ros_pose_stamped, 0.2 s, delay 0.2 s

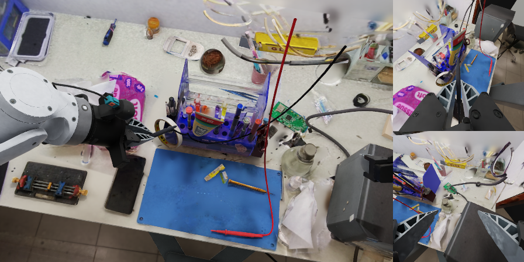R 352 -305 264, 54 13 -83, 25 -97 1, 82. L 321 140 226, 28 -55 -79, -87 -49 3, 9. Camera 121 2 790, 38 7 -92, 18 -98 0
right_pose: {position: {x: 0.3525, y: -0.3053, z: 0.2640}, orientation: {x: -0.949, y: -0.123, z: -0.289, w: 0.032}}
right_gripper: {position: 0.0822}
left_pose: {position: {x: 0.3211, y: 0.1405, z: 0.2258}, orientation: {x: 0.818, y: -0.473, z: 0.275, w: 0.178}}
left_gripper: {position: 0.0089}

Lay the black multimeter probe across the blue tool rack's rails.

left_pose: {position: {x: 0.3777, y: 0.1503, z: 0.2452}, orientation: {x: 0.844, y: -0.349, z: 0.352, w: 0.203}}
left_gripper: {position: 0.0050}
